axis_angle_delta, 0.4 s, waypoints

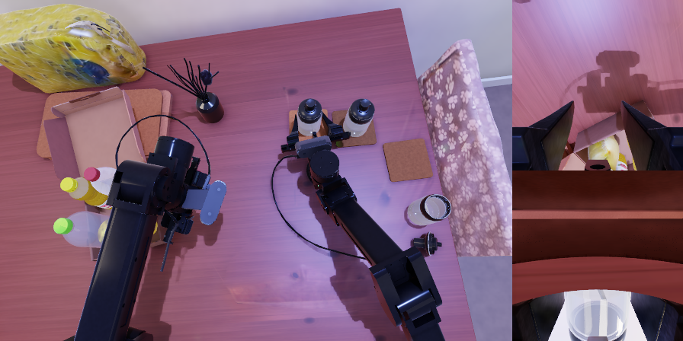R 649 -41 56, 98 18 -12, -18 98 0, 62. L 406 214 171, 3 0 -100, -95 30 -3, 49. Camera 298 -5 851, 25 12 -96, 1 -99 -12

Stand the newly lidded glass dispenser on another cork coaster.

right position: 0.0 0.0 0.0; rotation: 0.40 -0.88 -0.25 0.3; gripper: 7.9
left position: 0.0 0.0 0.0; gripper: 5.0
